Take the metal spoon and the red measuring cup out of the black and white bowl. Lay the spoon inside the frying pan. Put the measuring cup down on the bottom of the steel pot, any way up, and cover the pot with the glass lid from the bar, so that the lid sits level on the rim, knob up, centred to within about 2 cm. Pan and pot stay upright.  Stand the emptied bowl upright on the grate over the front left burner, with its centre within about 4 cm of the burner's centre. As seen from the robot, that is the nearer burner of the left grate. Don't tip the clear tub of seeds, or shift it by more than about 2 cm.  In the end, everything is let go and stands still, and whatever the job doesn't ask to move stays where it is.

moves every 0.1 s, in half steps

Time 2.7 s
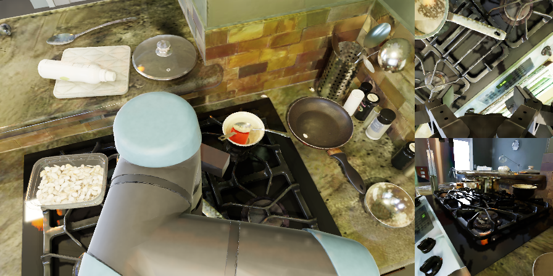C556 R492633292500600500590499457085

R508504510498494501500
R514506523497488499500
R534516552493472498494
R548522575491458497494
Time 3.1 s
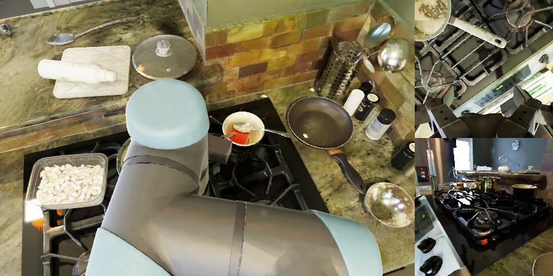C556 R494634296501600498593498464084

R567532602486444496489
R575536614485438494494
R582540622484434495488
R582540621484432495493
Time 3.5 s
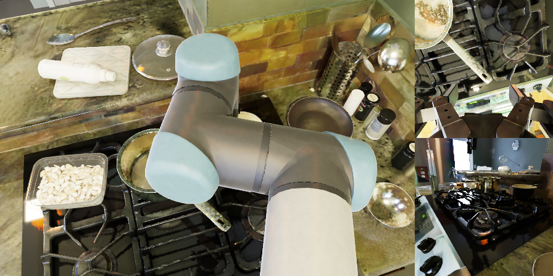C556 R507640317506599491600494502072

R582538621484432495488
R580538621484432495494
R580538621484434495489
R580540621482434495494
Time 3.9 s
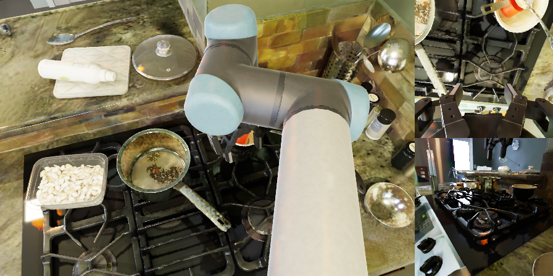C556 R523647342516598485587493550057

R582540621484434495488
R582540622484432495493
R573536609486440496490
R566534598486446496500
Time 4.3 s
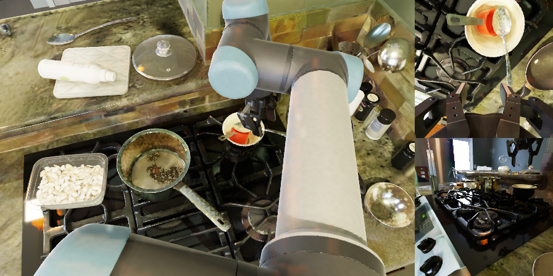C556 R537653364526595485559497580046

R547524567489464497495
R533518544493474498500
R514510517496490499500
R506508506
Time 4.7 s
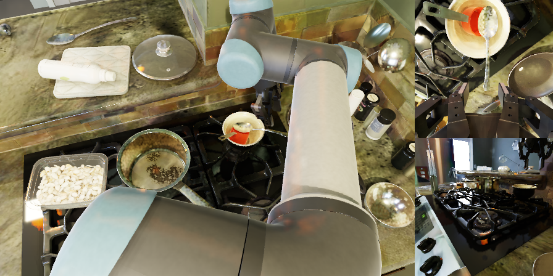C556 R543656371529595485547500588043

R502506499
R501504497
R501504497
R502504499
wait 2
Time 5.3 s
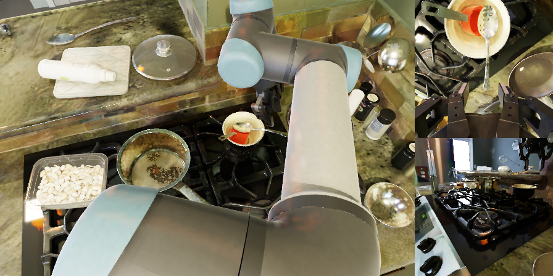C556 R543656371529594484547500588043

hold
hold
R502514499
R506526500
R513558502500504500495
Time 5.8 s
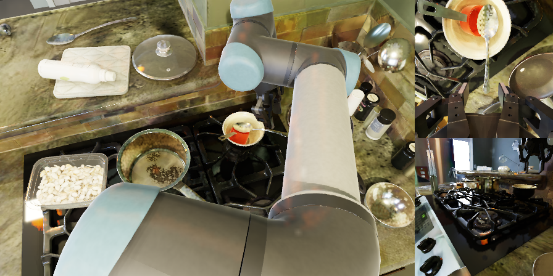C556 R544659371529594484547500588043

R520580504500506500495
R521582499
R517564494
R513544494
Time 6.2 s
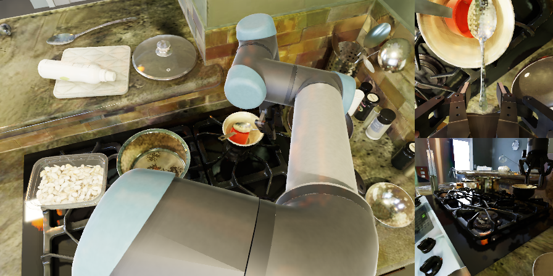C556 R547672371529594484549500587038

R509534495
R505518496
R501510497
R500502500500500500490
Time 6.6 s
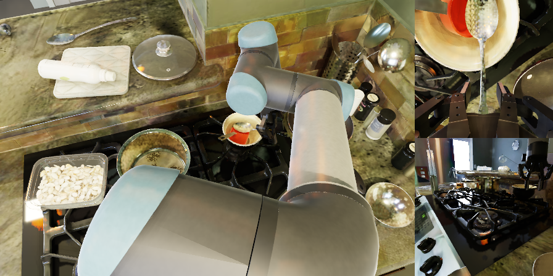C556 R548675371528594484549500587037

R500502500500500500490
R500500500500500500463
R500500500500500500472
R500500500500500500473
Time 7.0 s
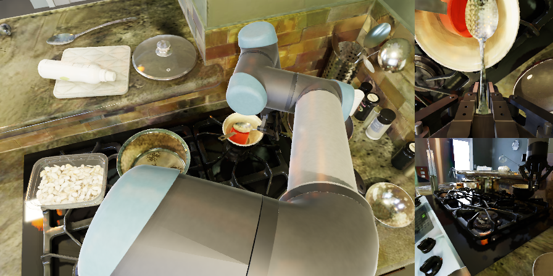C556 R548675371528594484549500587010

R500500500500500500488
R500500500500500500491
R500500500500500500491
R500484500500500500491
R500470500
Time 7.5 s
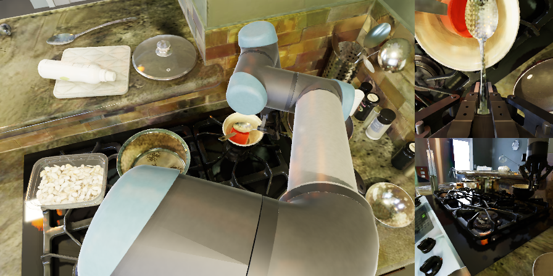C556 R548675371528594483549501587009

R500430500
R501400502
R539408517510520505491
R578438531516540511491
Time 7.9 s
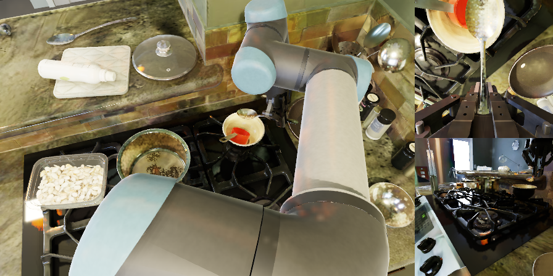C556 R552661372525595484555500584009

R616486546525562517491
R628514551525568519491
R631542552528576522491
R626546549529578524491
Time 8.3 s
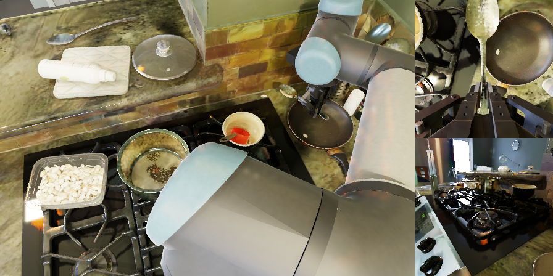C556 R574664381507599493586497552009

R610568546521558518491
R602584540512536511491
R570604528503512503491
R546606519
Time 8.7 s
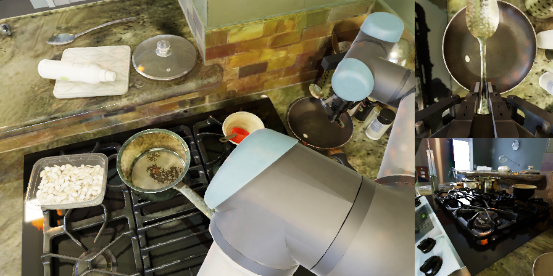C556 R591680387500600499595500532009

R520582510
R515556508
R507524502
R503512501
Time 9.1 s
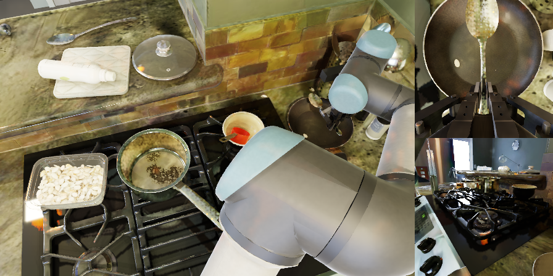C556 R593689389500600499595500532009

hold
hold
R500518500
R500534500
R500558500
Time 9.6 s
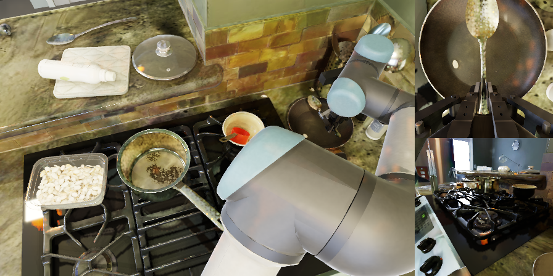C556 R593693389500600499595500532009

R498566501
R498558501
R498540501
R498520501
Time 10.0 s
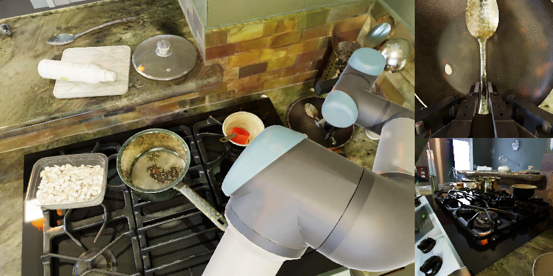C556 R593702389500600499595500532009

R497510499
R497502499500500500521
R497502499500500500521
R498500501500500500521
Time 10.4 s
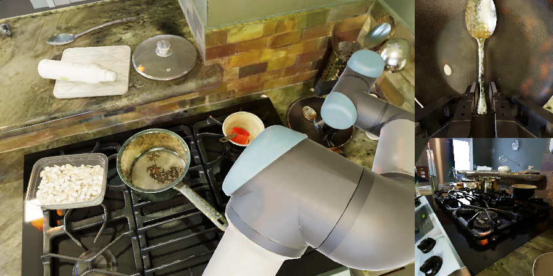C556 R593703388500600499595500532024

R498500501500500500511
hold
hold
R500482500
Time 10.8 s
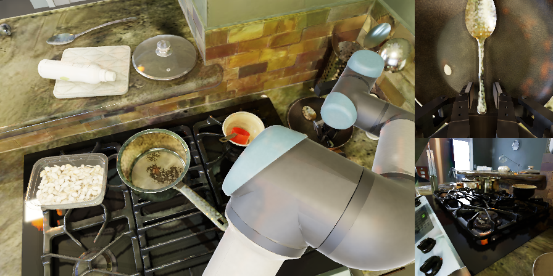C556 R593703388500600499595500532029

R500466500
R501422502
R501388502
R480356498
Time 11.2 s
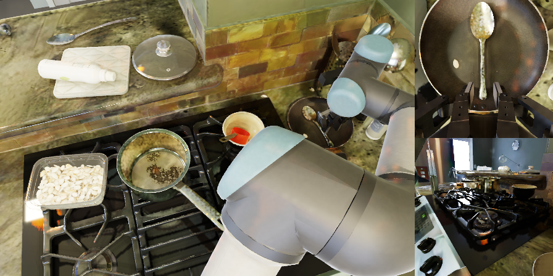C556 R593689388500600499595501532029

R460348492
R414374482490530501500
R382404473480558504500
R353442468472574505506
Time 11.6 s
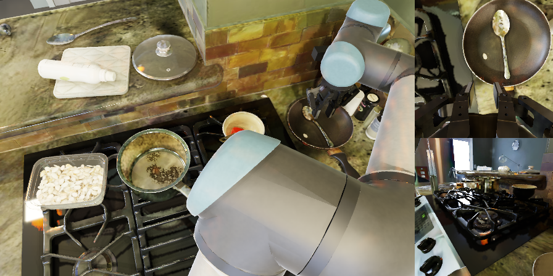C556 R576670384496599490599505509029

R346456466477566506506
R341466466477562506508
R341466466477562506500
R341468466476564504500
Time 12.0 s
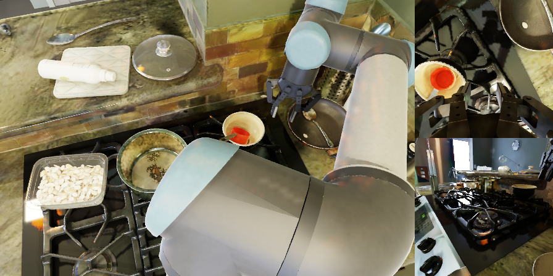C556 R548664378486596478594506468038

R341470464476564504500
R352472466478558505500
R364474469478552505500
R405480479486538502505
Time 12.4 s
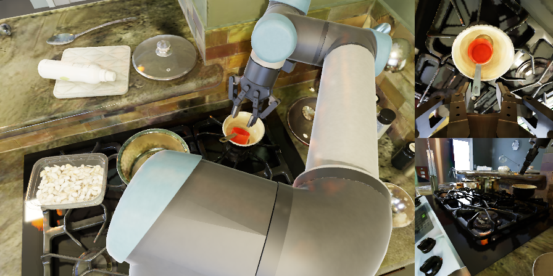C556 R522660372474592471576501436038

R434484484490526501505
R472490492498510501500
R486492496
R497494499
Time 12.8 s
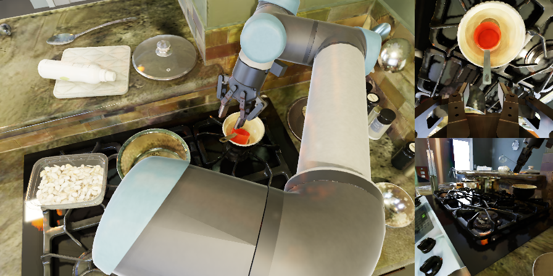C556 R516659371471591471571500430043

R500494500
R500494500
R500494500
R500496500
hold
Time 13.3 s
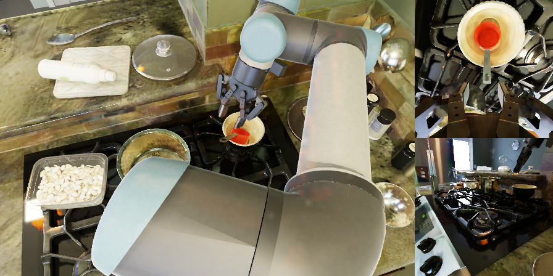C556 R516659371472591471571500430043

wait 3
R496510495
R495522491
R491548478500500500496
R488568470
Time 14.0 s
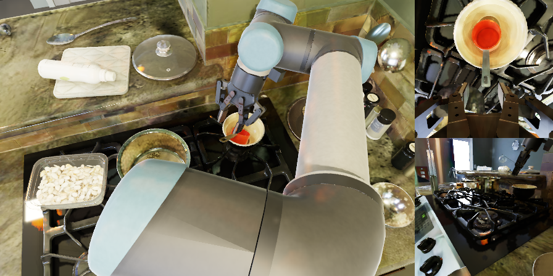C556 R515664368472591471571500430040

R484568471
R485556480
R487538487
R490530489
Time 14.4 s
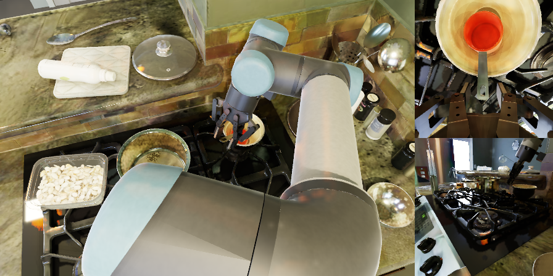C556 R513674364472592471571500430039

R494516496
R497510497
R498502501498500501491
R497502499498500501491
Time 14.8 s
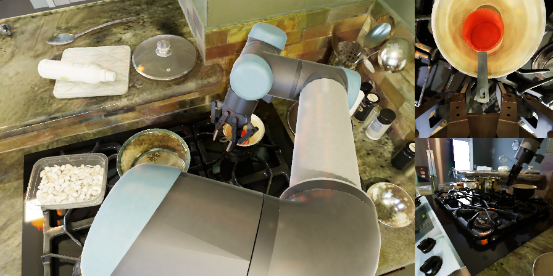C556 R512675364472591471571500430038

R498502501498500501462
R500504500500500500470
R500502500500500500472
R500502500500500500486
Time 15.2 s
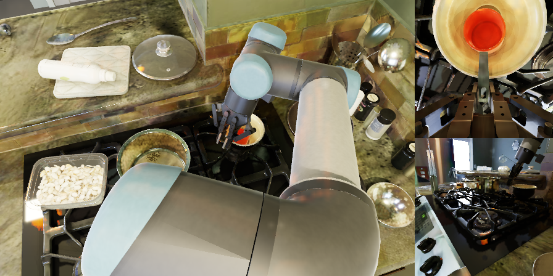C556 R512675364472591471571500430013

R499502498500500500487
R499500498500500500487
R500484500
R500468500
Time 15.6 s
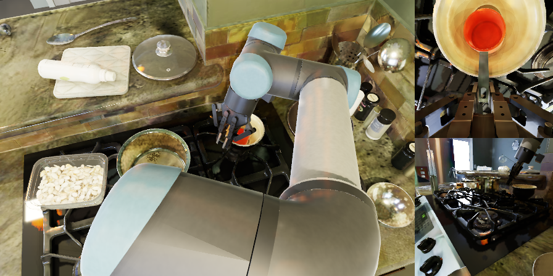C556 R512674364472591471571500430013

R500424500
R500390500
R466374486507500496490
R434386471511500490490
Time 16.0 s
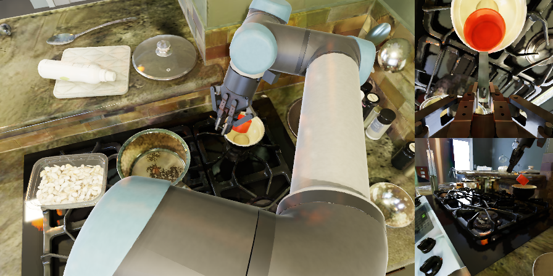C556 R509656362473592472571500430013

R389436450519500481490
R369482442524500477490
R354514434527500474490
R354512434525500475490
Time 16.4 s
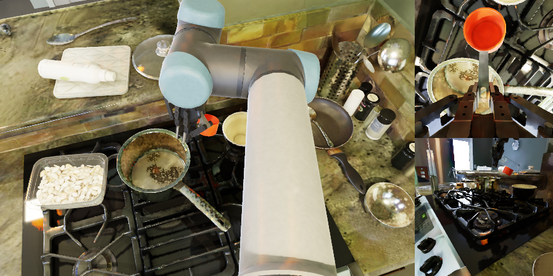C556 R485652352486598486571500430013

R366512439524500477490
R376512444522500478490
R414508461516500484490
R441504473510500491490
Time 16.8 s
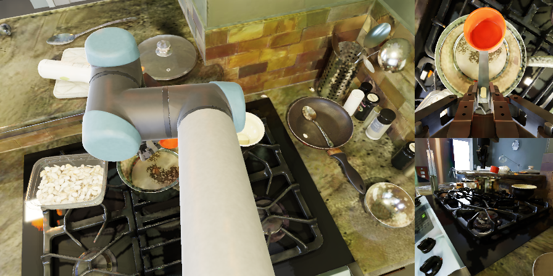C556 R464655343499600498571500430013

R477500488
R490500495
hold
hold
R503512501
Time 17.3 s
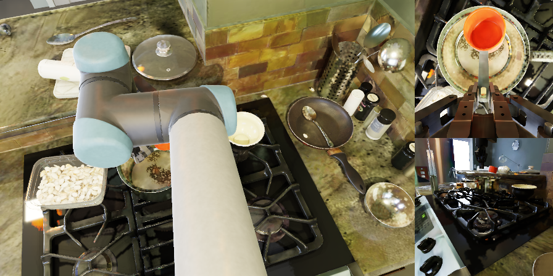C556 R462655342499600500571500430013

R505528503
R506564506
R508590510
R506604506
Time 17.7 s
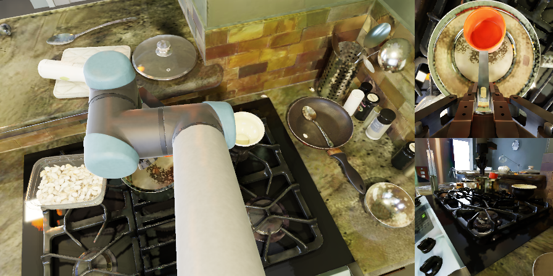C556 R463664343499600500572501430013

R505602503
R504578501
R504558501
R504538501
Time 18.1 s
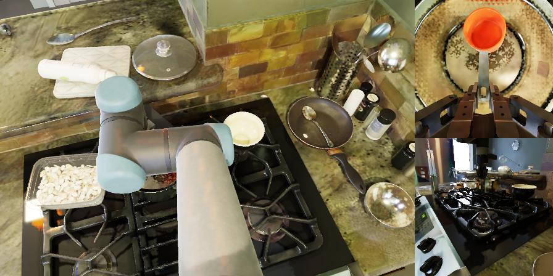C556 R463679343499600500572501430013

R502534499
R503520501
R502512499
R504506499499500498514
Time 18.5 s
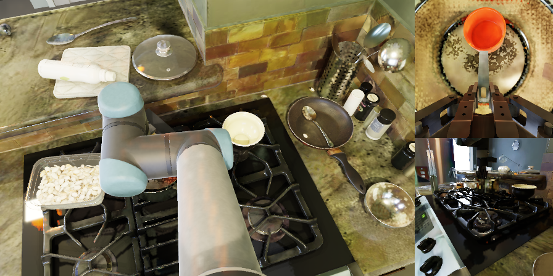C556 R463682343499600500572501430013

R502504499499500498514
R503502501500500500514
R500504500500500500506
hold
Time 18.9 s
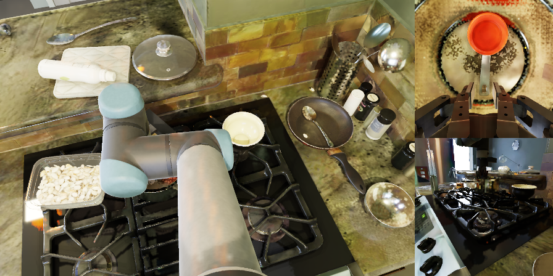C556 R463683343500600500572501430027

hold
hold
hold
R500486500
R500472500
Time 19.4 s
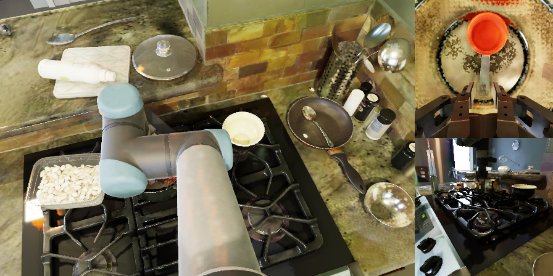C556 R463683343500600500572500430027

R500432500
R501400502
R502366512
R501354521
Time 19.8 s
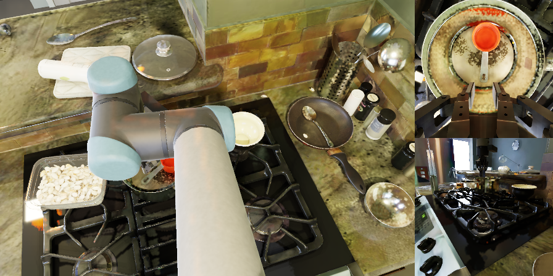C556 R463664344500600499572500430027

R505374568508482498508
R510404606513464496508
R513446643517452494515
R513466649517454494507
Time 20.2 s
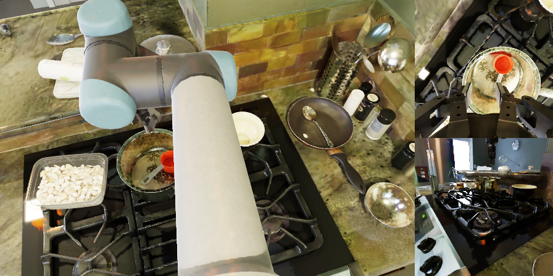C556 R465649363502600507585502447039

R514480653517456494514
R514480653517454494507
R514480653517454494515
R514480653517454494508
